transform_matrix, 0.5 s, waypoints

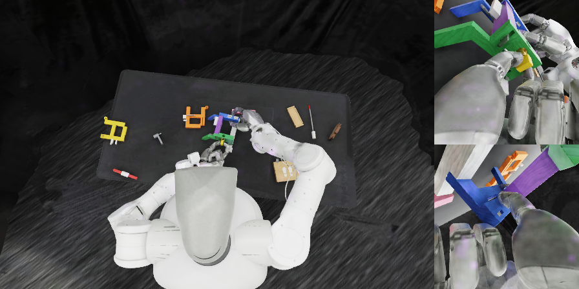R 546 -79 81, 19 74 -64, -97 24 0, 18, tips -42 -82 196, -41 -107 197, -24 -78 98, -3 -82 92, 18 -87 80. L 424 -36 83, 91 -36 19, -38 -92 6, 8, tips -40 85 192, -41 100 193, -25 75 101, -5 78 96, 15 80 86. Camera 42 -27 1288, 30 1 -96, 2 -100 -1
right matrix: -0.157 -0.970 0.186 0.546 -0.621 0.244 0.745 -0.079 -0.768 0.002 -0.641 0.081; gripper: 0.018; thumb: -0.042 -0.082 0.196; index: -0.041 -0.107 0.197; middle: -0.024 -0.078 0.098; ring: -0.003 -0.082 0.092; little: 0.018 -0.087 0.080
left matrix: -0.153 -0.375 0.914 0.424 0.130 -0.925 -0.358 -0.036 0.980 0.064 0.190 0.083; gripper: 0.008; thumb: -0.040 0.085 0.192; index: -0.041 0.100 0.193; middle: -0.025 0.075 0.101; ring: -0.005 0.078 0.096; little: 0.015 0.080 0.086

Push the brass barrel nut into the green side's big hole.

right gripper: 0.000
left matrix: -0.147 -0.368 0.918 0.432 0.130 -0.927 -0.351 -0.038 0.981 0.068 0.184 0.084; gripper: 0.000; thumb: -0.040 0.084 0.192; index: -0.041 0.100 0.192; little: 0.015 0.081 0.086
